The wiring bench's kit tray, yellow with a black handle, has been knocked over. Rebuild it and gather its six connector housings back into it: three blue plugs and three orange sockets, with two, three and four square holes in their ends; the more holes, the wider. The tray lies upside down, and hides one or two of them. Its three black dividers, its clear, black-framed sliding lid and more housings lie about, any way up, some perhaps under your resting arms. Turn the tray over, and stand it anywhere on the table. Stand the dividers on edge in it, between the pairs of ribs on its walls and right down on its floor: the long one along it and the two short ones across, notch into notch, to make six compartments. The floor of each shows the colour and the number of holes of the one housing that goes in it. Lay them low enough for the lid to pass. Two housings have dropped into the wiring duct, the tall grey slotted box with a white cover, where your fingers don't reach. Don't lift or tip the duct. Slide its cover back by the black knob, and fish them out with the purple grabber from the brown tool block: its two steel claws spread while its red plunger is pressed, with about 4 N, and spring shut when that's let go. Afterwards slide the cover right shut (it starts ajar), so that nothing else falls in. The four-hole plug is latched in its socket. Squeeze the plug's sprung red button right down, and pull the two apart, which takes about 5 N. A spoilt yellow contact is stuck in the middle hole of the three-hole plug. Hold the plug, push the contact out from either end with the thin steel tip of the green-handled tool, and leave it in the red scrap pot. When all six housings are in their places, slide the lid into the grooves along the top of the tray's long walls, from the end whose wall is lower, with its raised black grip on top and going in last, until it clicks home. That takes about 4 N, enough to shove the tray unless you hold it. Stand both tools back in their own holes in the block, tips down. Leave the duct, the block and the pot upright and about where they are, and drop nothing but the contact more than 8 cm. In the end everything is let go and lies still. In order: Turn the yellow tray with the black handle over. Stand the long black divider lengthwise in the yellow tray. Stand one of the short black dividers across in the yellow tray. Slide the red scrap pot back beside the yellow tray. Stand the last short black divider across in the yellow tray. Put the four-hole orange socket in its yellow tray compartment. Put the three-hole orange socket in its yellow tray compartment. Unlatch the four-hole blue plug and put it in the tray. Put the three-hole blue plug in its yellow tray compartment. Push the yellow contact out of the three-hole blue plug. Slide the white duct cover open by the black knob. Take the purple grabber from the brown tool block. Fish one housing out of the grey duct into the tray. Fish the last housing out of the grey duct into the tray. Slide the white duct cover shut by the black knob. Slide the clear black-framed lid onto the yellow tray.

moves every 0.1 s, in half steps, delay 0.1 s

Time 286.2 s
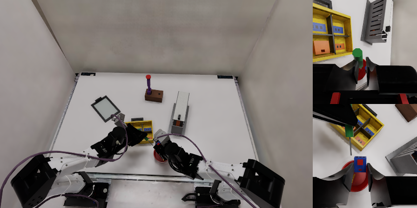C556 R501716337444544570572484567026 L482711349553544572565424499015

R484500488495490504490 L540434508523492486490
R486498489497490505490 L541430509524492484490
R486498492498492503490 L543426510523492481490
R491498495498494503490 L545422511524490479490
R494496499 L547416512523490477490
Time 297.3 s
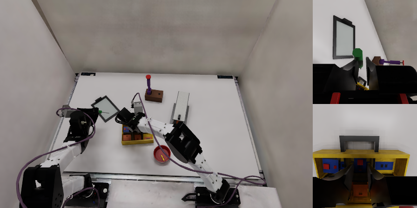C556 R471735371497582558600500505026 L416703381483535592547421539016

R500496500
R498494499
R498494499
R498494499
R498494499
R498494499
R498494499
R498494499
R498494499
R498494499
R500494500
R500494500
R500494500
R499494502
R499494502
R499494502
R500494500502500501514
R500496500502500501506
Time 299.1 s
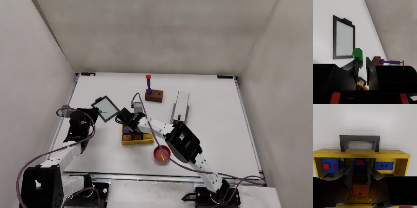C556 R471736371497582557600500506026 L416703381483535592547421539016

R499496502502500501505
R500496500
R499496502
R499496502
R499494502
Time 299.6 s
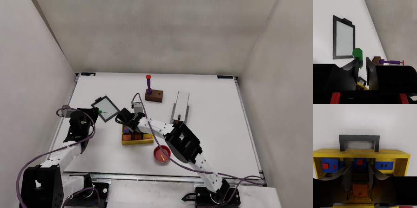C556 R471736370497582557600500506032 L416703381483535592547421539016

R499494502
R499496502
R499496502
hold
hold
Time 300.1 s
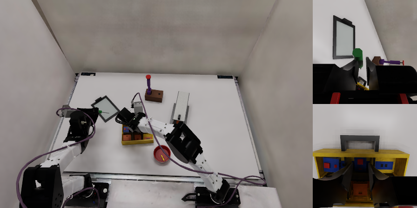C556 R471735371496582558600501506032 L416703381483535592547421539016

hold
R499480502 L502486480491506507490
R499458502 L504470463484512511490
R502442501 L502426450484516519490
R502428501 L501398444486520524490
R503422499 L509388450487522534490
R505426499503502499500 L518394455486522538490
